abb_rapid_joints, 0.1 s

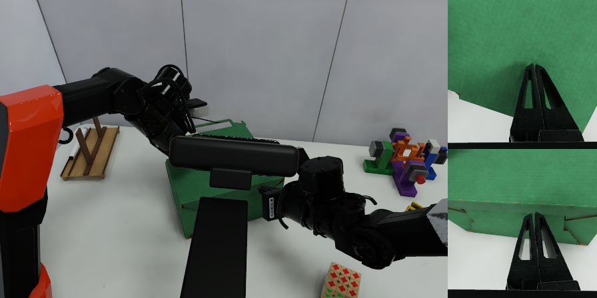R joints 46 88 -35 -31 -3 12, 277 -65 137, 68 61 -40, 59 -78 -19, 0. L joints -32 107 -103 53 -9 4, 332 100 155, 32 -38 -87, -63 -77 11, 0. Camera -154 -37 593, 77 10 -63, 13 -99 0
T_ROB_R: MoveAbsJ [46.0,88.4,-35.4,-30.8,-3.1,12.3], vmax, fine, tool0;
T_ROB_R: g_MoveTo 0.0;
T_ROB_L: MoveAbsJ [-32.3,107.1,-103.0,53.1,-8.6,4.0], vmax, fine, tool0;
T_ROB_L: g_MoveTo 0.0;

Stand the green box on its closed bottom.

T_ROB_R: MoveAbsJ [39.4,89.2,-41.0,-26.1,5.3,12.2], vmax, fine, tool0;
T_ROB_L: MoveAbsJ [-29.1,100.7,-93.3,45.5,-11.8,3.7], vmax, fine, tool0;
